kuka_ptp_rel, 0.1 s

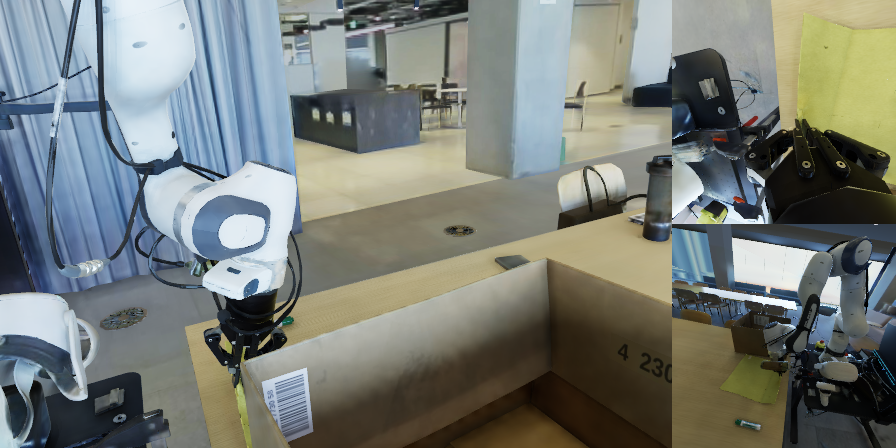R joints 1 21 22 -145 -2 150 117, 343 185 81, -26 0 -97, 96 -5 -26, 9. Camera 277 -449 543, 35 88 -33, 92 -39 -6

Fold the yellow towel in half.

PTP_REL {A1 -0.39, A2 -1.09, A3 0.39, A4 0.56, A5 0.64, A6 -1.59, A7 -0.44}
GRIP(0.0)
